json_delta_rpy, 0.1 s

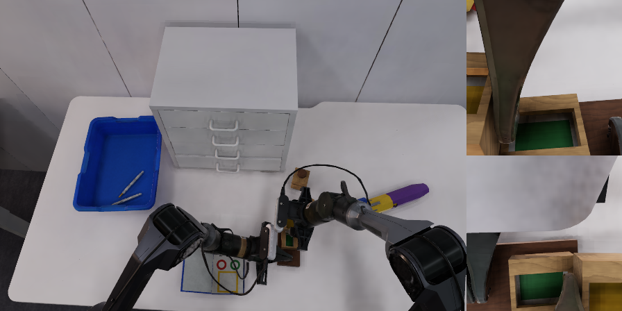R 284 -113 65, 10 33 -94, 99 -11 6, 46. L 197 -101 28, -9 -90 -43, -99 10 -1, 0. Camera 1 7 1014, 46 4 -89, 2 -100 -4

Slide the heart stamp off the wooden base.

{"right": {"position": {"x": -0.3, "y": 0.5, "z": 0.2}, "grip": 0.01}}
